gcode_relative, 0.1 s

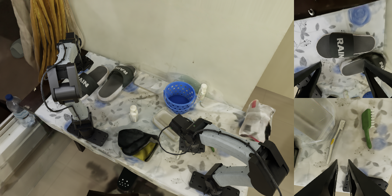R 107 -168 75, 29 -2 -96, 28 -96 10, 26. L 220 468 140, 19 16 -97, 96 -24 15, 98. Camera -389 -185 1028, 55 25 -80, 42 -91 0

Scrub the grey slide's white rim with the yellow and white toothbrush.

T1 G91 G1 X-4.7 Y4.0 Z-0.4 A0.3 B-1.3 C0.0 S27.1
T2 G91 G1 X0.1 Y0.5 Z0.2 A-0.1 B-0.1 C-0.1 S98.2
